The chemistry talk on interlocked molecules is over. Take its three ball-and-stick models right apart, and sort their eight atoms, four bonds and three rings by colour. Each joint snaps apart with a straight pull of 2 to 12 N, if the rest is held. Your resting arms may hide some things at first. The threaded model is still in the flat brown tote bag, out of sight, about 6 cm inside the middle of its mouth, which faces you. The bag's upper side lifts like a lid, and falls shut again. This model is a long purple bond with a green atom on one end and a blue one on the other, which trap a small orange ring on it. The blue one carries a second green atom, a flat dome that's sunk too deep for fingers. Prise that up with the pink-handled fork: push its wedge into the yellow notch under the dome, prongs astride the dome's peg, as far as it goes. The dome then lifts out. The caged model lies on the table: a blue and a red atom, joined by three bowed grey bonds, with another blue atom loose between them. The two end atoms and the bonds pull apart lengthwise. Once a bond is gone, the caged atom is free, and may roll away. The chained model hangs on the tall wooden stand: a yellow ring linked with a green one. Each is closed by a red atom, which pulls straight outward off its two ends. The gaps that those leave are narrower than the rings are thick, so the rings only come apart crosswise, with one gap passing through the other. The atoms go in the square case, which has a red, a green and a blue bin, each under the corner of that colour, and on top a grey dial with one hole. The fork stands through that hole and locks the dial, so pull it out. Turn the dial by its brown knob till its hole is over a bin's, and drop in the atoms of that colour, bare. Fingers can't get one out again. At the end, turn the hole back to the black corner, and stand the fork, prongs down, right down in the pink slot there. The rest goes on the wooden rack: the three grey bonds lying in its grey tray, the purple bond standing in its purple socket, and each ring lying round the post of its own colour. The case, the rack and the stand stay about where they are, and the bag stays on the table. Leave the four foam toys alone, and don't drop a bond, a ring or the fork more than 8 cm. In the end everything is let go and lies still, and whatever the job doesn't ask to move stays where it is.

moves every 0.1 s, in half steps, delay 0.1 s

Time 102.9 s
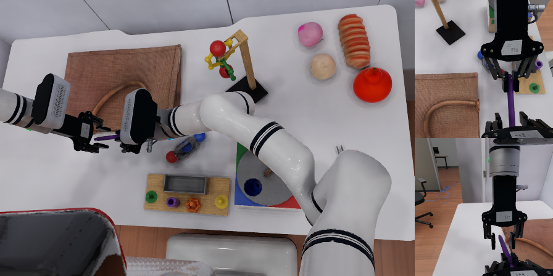C571 R407666294414551504505500600009e516615253 L396671295534594498495500400034e340588253

R576482502 L480470499502492493510
R556490503 L486480499500494497500
R546494491488508495491 L513514491500486492500
R548492476475514490491 L539540487504476483500
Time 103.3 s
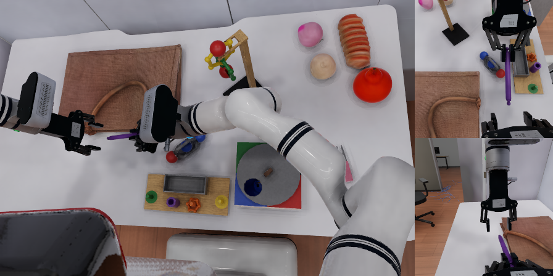C571 R418662293414551504504500600009e525614251 L394667294536593500499501400048e337586250

R539496484484510491491 L529538487502482487500
R533504486484510488491 L528540486503482489500
R528504478474512486491 L539546489505476485500
R521500484485508489491 L531540483501484489500
